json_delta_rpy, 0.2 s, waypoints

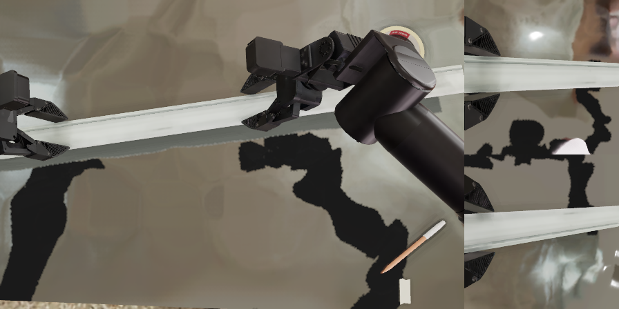R 489 -24 67, -3 55 -84, 100 3 -2, 52. L 439 309 62, 6 -52 -85, -99 -13 1, 50. Camera 161 4 1039, 24 0 -97, 1 -100 0

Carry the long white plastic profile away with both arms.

{"right": {"position": {"x": 7.4, "y": -4.8, "z": -12.1}, "rotation": {"roll": 0.1, "pitch": -0.6, "yaw": -6.2}, "grip": 0.10}, "left": {"position": {"x": 52.1, "y": -1.0, "z": -4.5}, "rotation": {"roll": 0.1, "pitch": -1.1, "yaw": -6.1}, "grip": 0.06}}
